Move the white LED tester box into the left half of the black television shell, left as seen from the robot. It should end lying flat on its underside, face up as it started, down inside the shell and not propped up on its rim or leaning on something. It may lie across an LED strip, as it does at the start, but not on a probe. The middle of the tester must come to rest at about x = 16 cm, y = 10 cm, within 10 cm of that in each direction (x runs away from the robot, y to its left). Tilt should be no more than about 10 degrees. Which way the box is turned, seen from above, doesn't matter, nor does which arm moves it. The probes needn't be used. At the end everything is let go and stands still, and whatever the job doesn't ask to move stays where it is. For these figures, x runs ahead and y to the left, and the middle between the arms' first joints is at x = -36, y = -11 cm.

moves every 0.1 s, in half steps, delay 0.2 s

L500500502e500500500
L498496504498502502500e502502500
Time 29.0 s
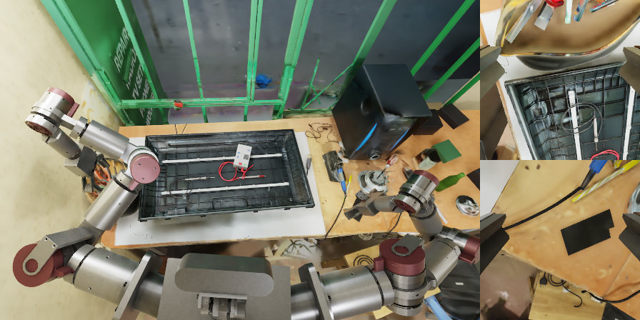C563 R618754334503595530580479557082e660710295 L378724345500600502503498600083e429671340

L495492510494502506500e502504498
L495490516492504508500e504506498
L495490522491506511500e506508498
L496488530491506513500e506508498
L498488536489510515500e506510498
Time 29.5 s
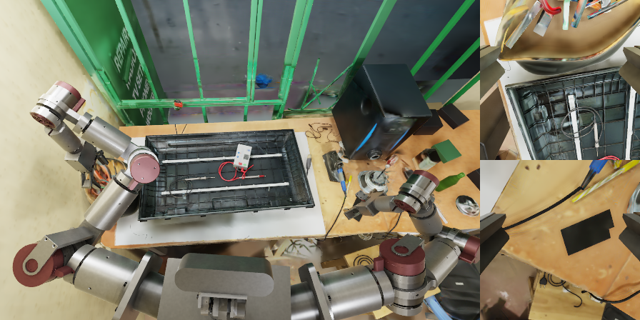C563 R618754334503595530580479557082e660710295 L376722348495600498504502600083e429671339

L504488540489510517500e508510496
L510490543487512517500e508510496
L517494547487514517500e506510496
L525498549487516519500e508512496
L533502548487516519500e508512496
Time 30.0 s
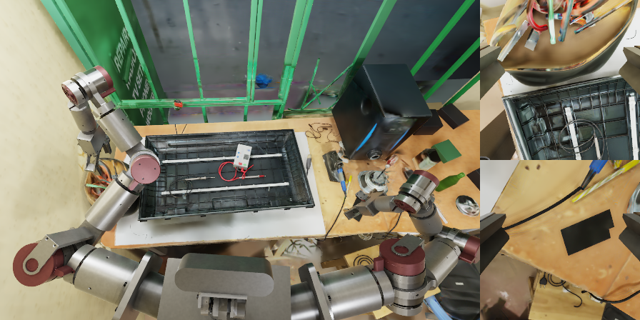C563 R618754334503595530580479557082e660710295 L377719359480597489510513599083e431673339

L541508546489516519500e508510496
L546514544489518519500e508512494
L552520537487520517500e508510496
L556522529489520517500e508510496
L557526521491518517500e508512494
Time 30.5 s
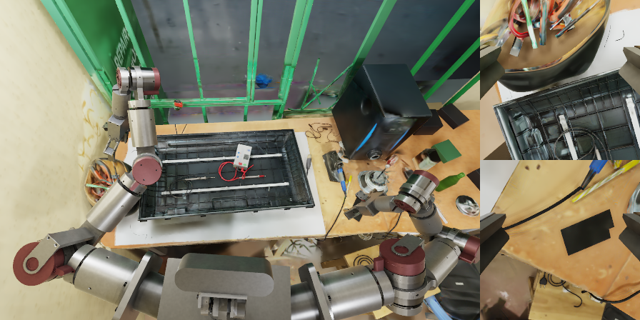C563 R618754334503595530580479557082e660710295 L387720372462591484520526595083e432676338

L559530515491518517500e506510496
L559530509491518515500e506508496
L554530501491518513500e506508496
L550530495493518512500e506508496
L543528490493516510500e506510496
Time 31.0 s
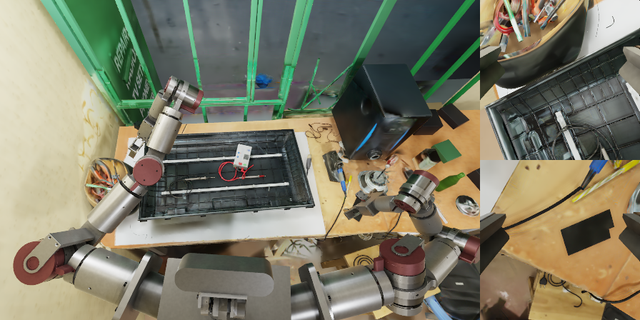C563 R618754334503595530580479557082e660710295 L402727378447583484530536588083e434678336

L537526488493514510500e504506496
L531520488496510508500e504506498
L525516487496510506500e508506494
L515512489496506506500e504506496
L508508494e500502500
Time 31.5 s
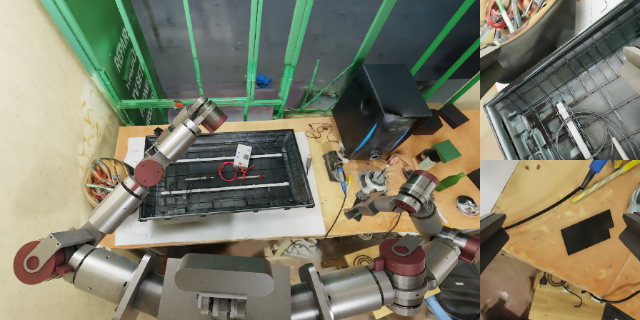C563 R618754334503595530580479557082e660710295 L414733376439578488538543582083e435679335

L502502496e506506496
Le510512493
Le510516493
Le508516496
Le508516496
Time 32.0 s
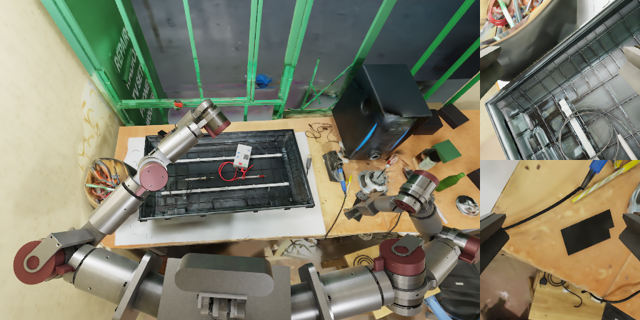C563 R618754334503595530580479557082e660710295 L415735374437576488538545581083e435678336

Le508516496
Le508514496
L500504508502504502500e510514491
L502514528506512504500e510516491
L507526552510520507500e506516496
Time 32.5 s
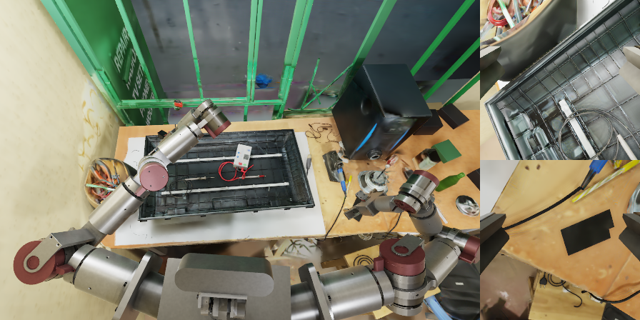C563 R618754334503595530580479557082e660710295 L415735375436576488538545581083e435679336

L516534575517530509500e498512500
L533540594518542507500e500520500
L560550605522550505500e496522502
L594556607522560501500e490522507
L630558597522568495500e488522509
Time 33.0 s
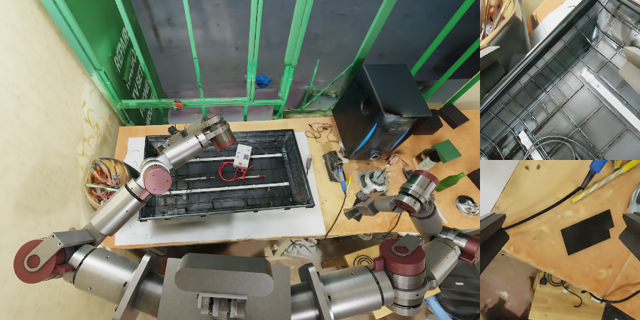C563 R618754334503595530580479557082e660710295 L421743394433572517557536574083e435681335

L664560575517572489500e490522505
L693558543513574485500e496516500
L709552507511574481500e496514500
L711546470505572480500e492512502
L693534445503566480500e494512502
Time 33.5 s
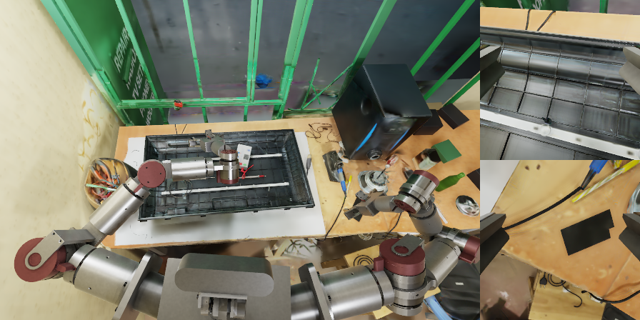C563 R618754334503595530580479557082e660710295 L464758413468569565594519527083e434685336

L660522431501552480500e494510502
L617514435497538486500e496506502
L566506460498524492500e498504502
L525502485500510496500e496502502
L504502498
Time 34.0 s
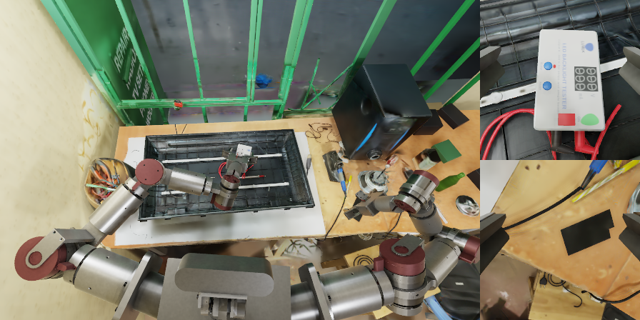C563 R618754334503595530580479557082e660710295 L506764399513570571598503479083e433688336

hold
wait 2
L494510506500498502500
L491518513
L494514508
L496516506500500502500e514476495
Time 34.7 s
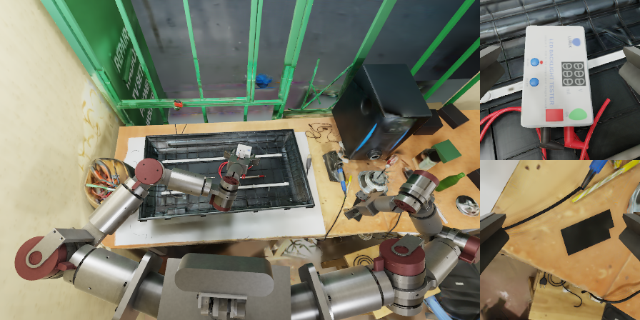C563 R618754334503595530580479557082e660710295 L507766399515570570597502477083e433688336

L494522508500500504500e520476491
L498508508
L502516502502500502500
L498524502
L498518498500500502500e511502489
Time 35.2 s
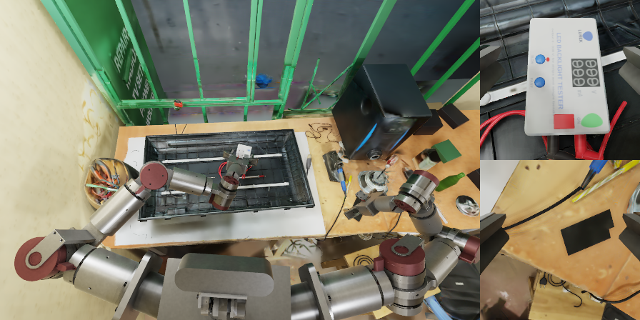C563 R618754334503595530580479557082e660710295 L506770401514569571597504477083e434687335

L500518500e509510489
L502524500
L500518498
L500520496
L500526500
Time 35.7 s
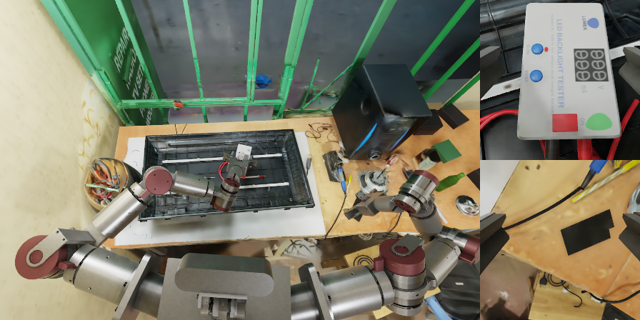C563 R618754334503595530580479557082e660710295 L506776401513570571597505478083e436691333

L498522498e497538490
L498514496
L498512500
L500510500
L500508498e502520492
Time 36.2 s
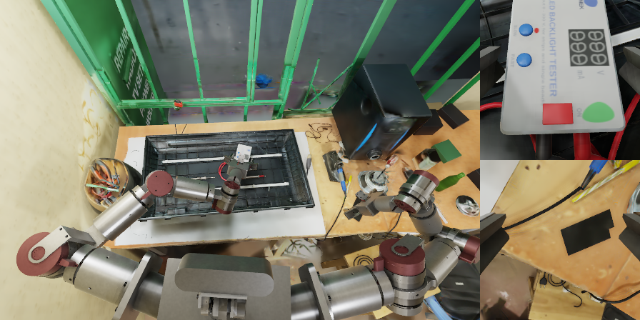C563 R618754334503595530580479557082e660710295 L506780401513570571597505477083e435697331

L500504500500500502472e500516494
L498504500498498500472
L500502498500498500482
L500500500500500500488
L500502498500500500488e500490504
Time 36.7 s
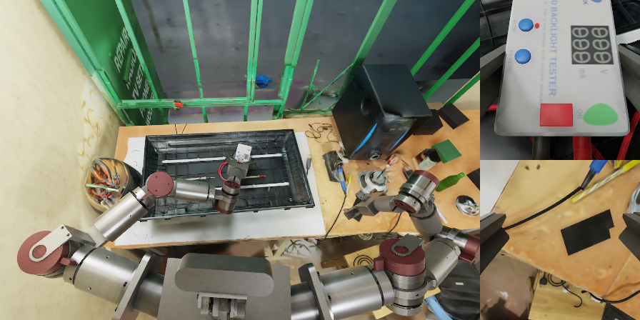C563 R618754334503595530580479557082e660710295 L506781401512570571597506478067e435700330

L498498502500500500488e502488504
L502494500e502482506
L500486502
L500478500
L500472502
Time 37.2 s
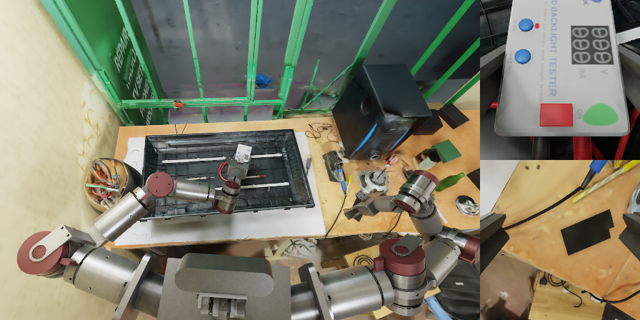C563 R618754334503595530580479557082e660710295 L506781401512570570597505477068e435699331

L500470502e505454512
L498470502e507448512
L498478504
L496480502
L494474498
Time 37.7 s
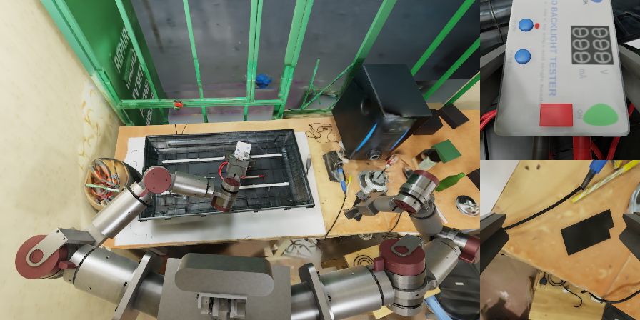C563 R618754334503595530580479557082e660710295 L506775401512570570597505478068e435690333

L496480500e502468504
L494482500e502464504
L490474499
L492480502
L496492504
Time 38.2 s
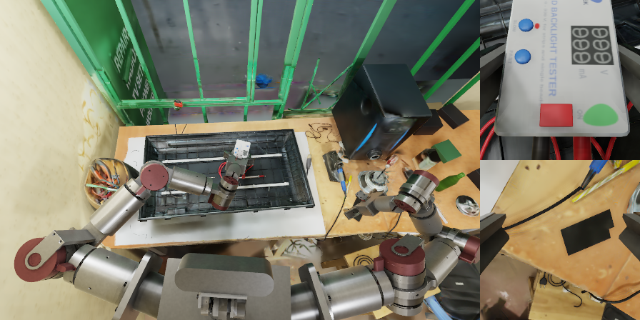C563 R618754334503595530580479557082e660710295 L504770400512570570597505477068e435684335

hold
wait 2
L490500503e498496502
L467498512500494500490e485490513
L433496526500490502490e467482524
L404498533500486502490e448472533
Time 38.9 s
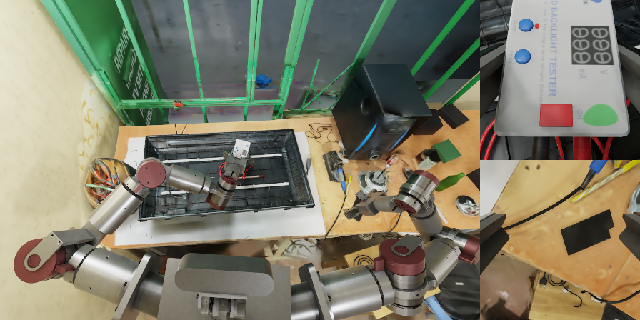C563 R618754334503595530580479557082e660710295 L502768400512570570597505478068e432681337

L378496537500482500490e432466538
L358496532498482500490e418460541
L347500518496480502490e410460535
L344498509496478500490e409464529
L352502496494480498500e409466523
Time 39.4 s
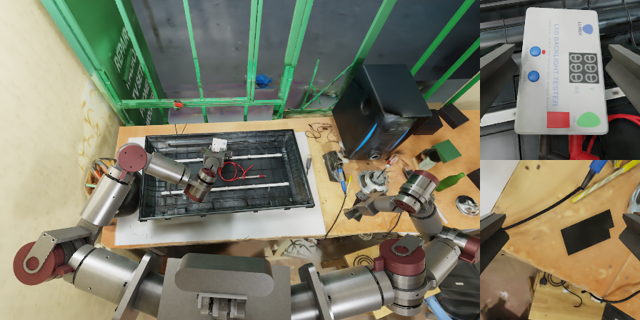C563 R618754334503595530580479557082e660710295 L473768407502571570600505492062e417674345

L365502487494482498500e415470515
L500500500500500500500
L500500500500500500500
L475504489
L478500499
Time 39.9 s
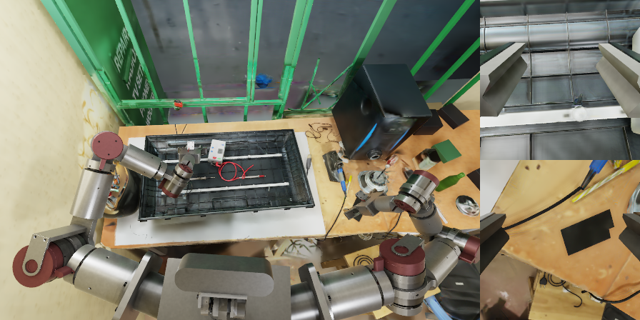C563 R618754334503595530580479557082e660710295 L449768407494573568600505504055e402668349

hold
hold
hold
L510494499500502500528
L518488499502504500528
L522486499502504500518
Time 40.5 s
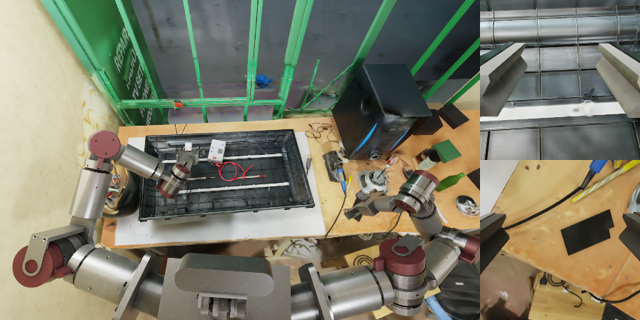C563 R618754334503595530580479557082e660710295 L446769406493574567600505505059e401667350

L524488499502506500500e520478493
L526490501502506500500e522478493
L526490501502506500500
L526494501
L526494501502504500500
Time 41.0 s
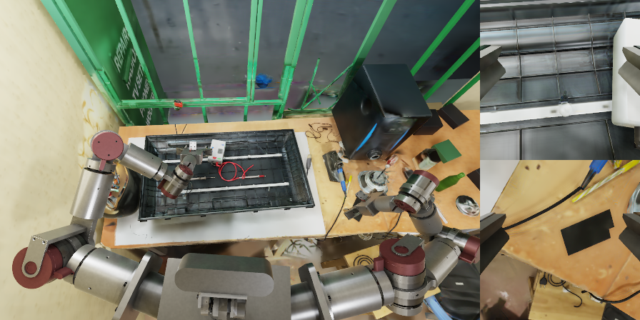C563 R618754334503595530580479557082e660710295 L452766406497573569600504500082e404664349

L526496499502506500500
L526498499502506500500e522486493
L526498501502506500500e524486491
L526496503
L516498499
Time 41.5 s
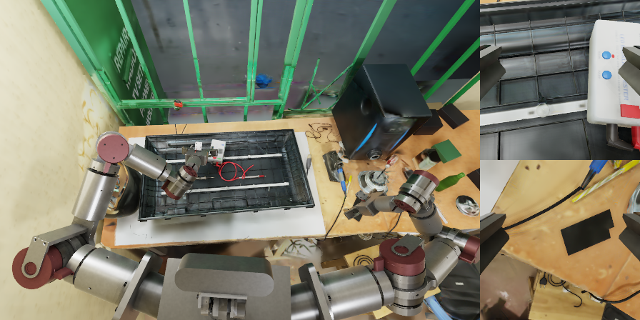C563 R618754334503595530580479557082e660710295 L459765405500571570600504496082e409663347

L514500499500504500500
L516500499
L516500499500502500500
L516500499502504500500
L514500499
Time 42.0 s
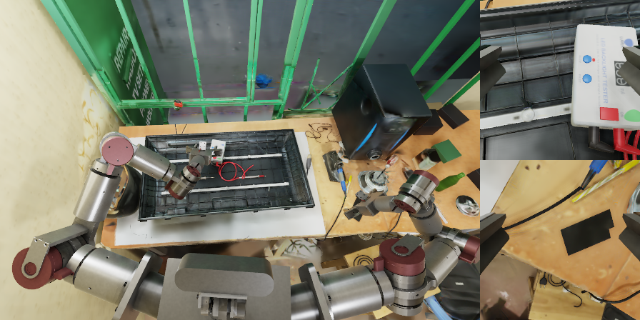C563 R618754334503595530580479557082e660710295 L464764406502571571600504493082e412663346

L514502499
L512502499500502500500
L510502499
L510500501500502500500
L510500499
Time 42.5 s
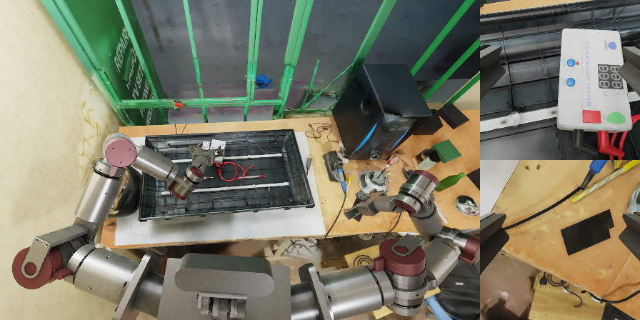C563 R618754334503595530580479557082e660710295 L468763406504570571600504491082e414663346

L508502500
L506502500500502500500
L506502498
hold
L504502500502502500500
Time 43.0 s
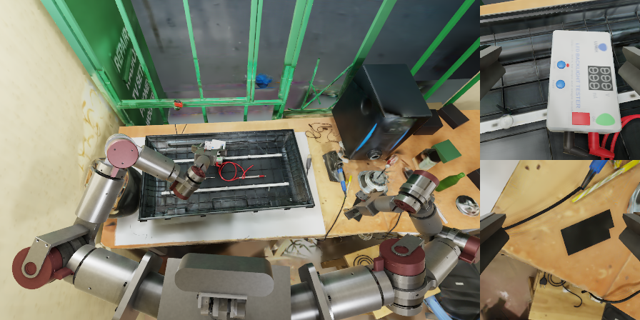C563 R618754334503595530580479557082e660710295 L470763406505570571599503490082e415663345

L504500500
L504502498
L504502500
L504500500
L504500500
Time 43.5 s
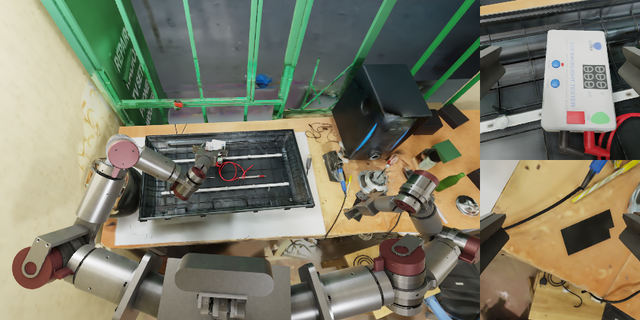C563 R618754334503595530580479557082e660710295 L471764406506569572599503488082e416664345

L504500500
L504502500500502500500
L506502500
L504500500
L504500500
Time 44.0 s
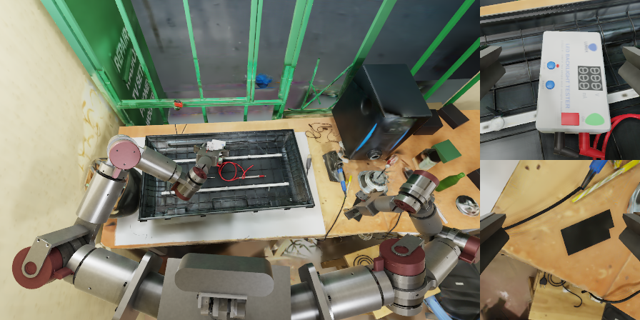C563 R618754334503595530580479557082e660710295 L473764406507569572599503488082e416664345

hold
hold
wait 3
L502512500
L506524502500502502500
L506528500
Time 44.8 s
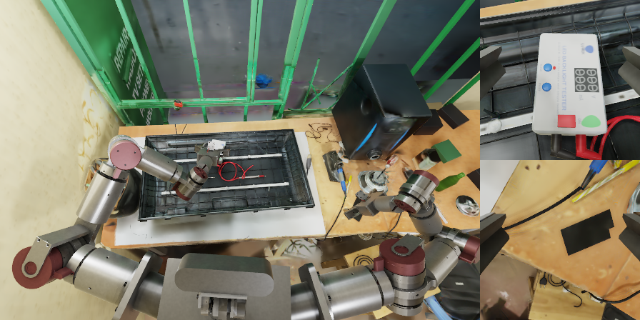C563 R618754334503595530580479557082e660710295 L474764406507569572599503488082e417665345

L504528500500502502500
L502528500
L500528498500502504500
L500528498e496538502
L502530498e492542504
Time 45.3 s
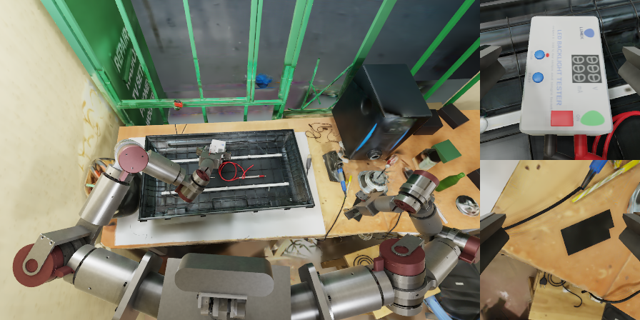C563 R618754334503595530580479557082e660710295 L474771406506569572599505486082e419670345

L502534496
L498530498
L498520498
L500514500
L502510500e492520502
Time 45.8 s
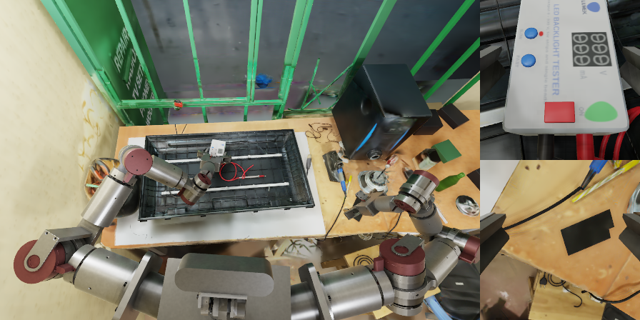C563 R618754334503595530580479557082e660710295 L475778406506569572599506485082e419678345

L500508498e490520503
L498506498498498498466
L498502500500500498466
L500500500500500500477
L498500502500500500482
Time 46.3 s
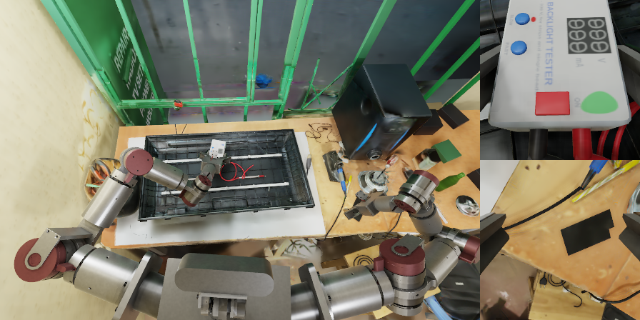C563 R618754334503595530580479557082e660710295 L475780406507569572599506485070e418681345

L500498502500500500482
L500498500500500500482
L502494500
L500488500
L500478500
L500472502
L498470502
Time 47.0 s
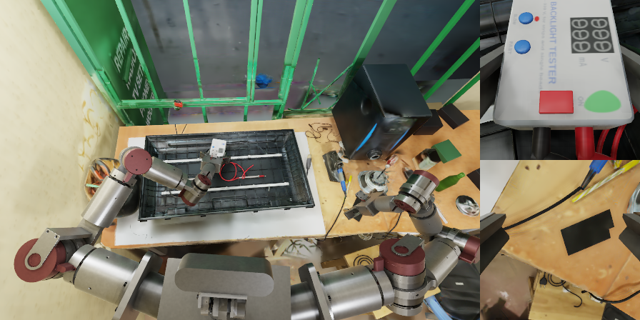C563 R618754334503595530580479557082e660710295 L476778406507569572599506485068e418680345

L498470502
L500480502
L496480502
L494476500
L496482500
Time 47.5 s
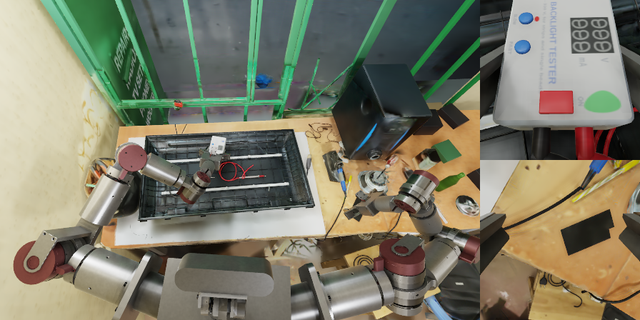C563 R618754334503595530580479557082e660710295 L475772406507569572599506485068e417675346

L494482500
L490476499e498468498
L492480500e504468498
L498488502
L500496502
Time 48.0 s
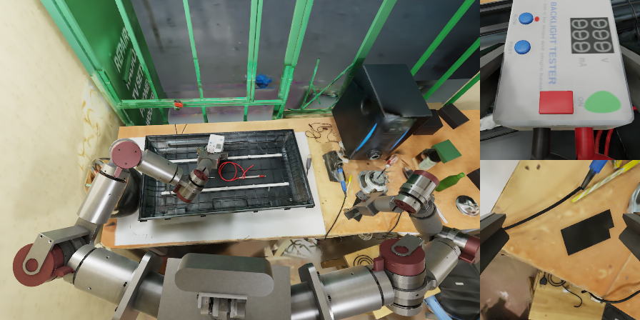C563 R618754334503595530580479557082e660710295 L473767406507570572599505485068e415670346

hold
hold
L478502499500496500490e496496500
L424506498500486502490e478484505
L367510491498476502490e459474510
L335508487498468502490e447468511
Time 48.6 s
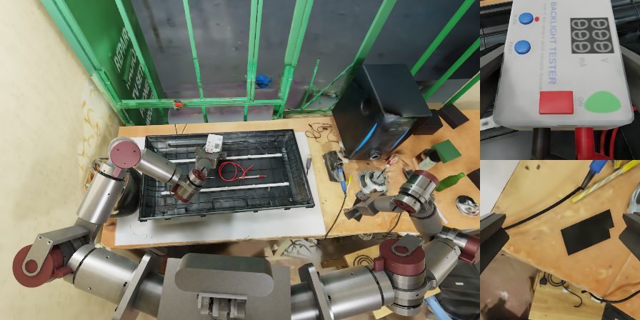C563 R618754334503595530580479557082e660710295 L469767405505570572599505488068e414667346

L345502483500472504490e448472507
L397500486500482502490e464482504
L460500496500492500490e484492501
L492498500
hold
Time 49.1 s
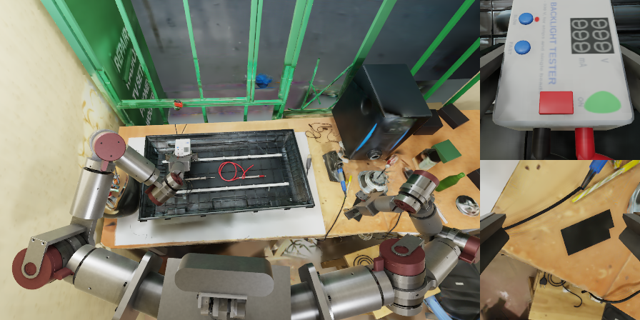C563 R618754334503595530580479557082e660710295 L435770401488571570599508509068e404662348

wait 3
L500508502
L500518502
L500522500
L500522498
L500522498
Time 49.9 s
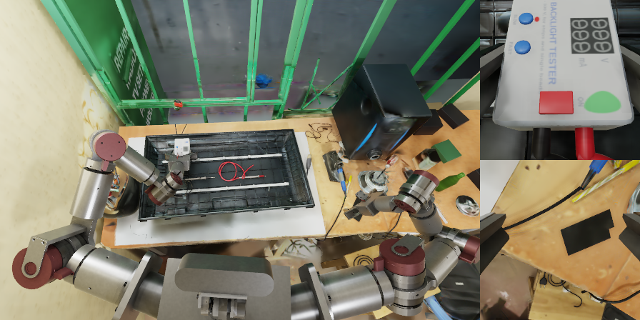C563 R618754334503595530580479557082e660710295 L435771402488570570599507510068e403663348

L500522498
L500518498
L500514500
L500508500
L500506498
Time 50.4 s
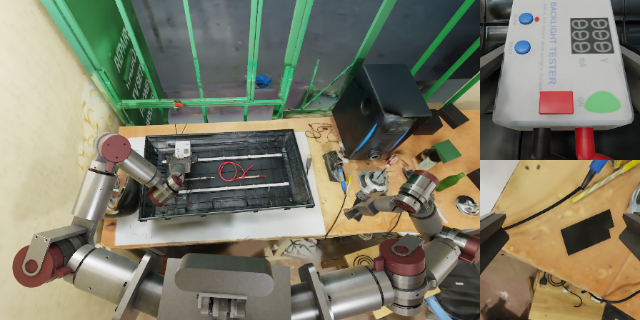C563 R618754334503595530580479557082e660710295 L435776401488570570599507511068e404667349

L500504500
L500504500
L500502500500502502516
L500500500500502502516
L500500500500500500513
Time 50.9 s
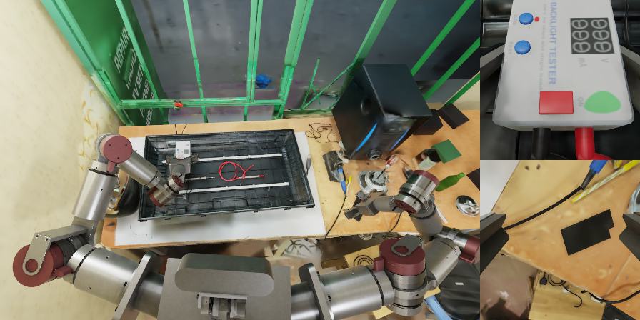C563 R618754334503595530580479557082e660710295 L435777401488570570599507510068e404668349

hold
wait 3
L500492500
L500484500
L500476500
L500472500
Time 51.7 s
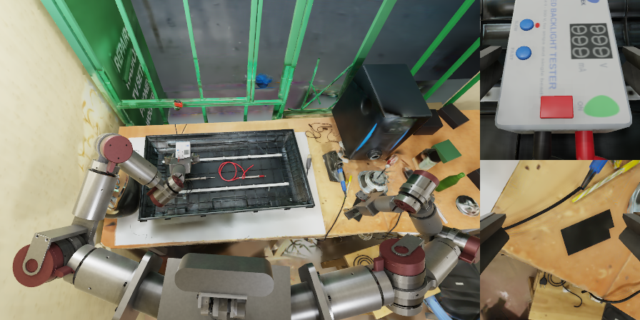C563 R618754334503595530580479557082e660710295 L435776402488570570599507510082e404667349

L500482502
L500482502
L500476498
L502482500
L502482498e490494501
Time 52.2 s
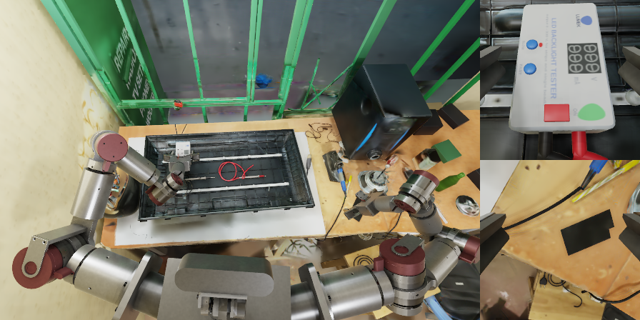C563 R618754334503595530580479557082e660710295 L435771402488570570599507510082e404663348

L502476492e488490501
L499474490
L502472492
L502480496
L502492500
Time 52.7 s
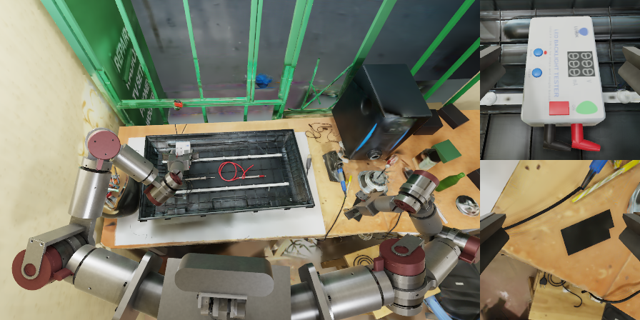C563 R618754334503595530580479557082e660710295 L436765400488570570599507510082e402660348

hold
hold
hold
hold
hold
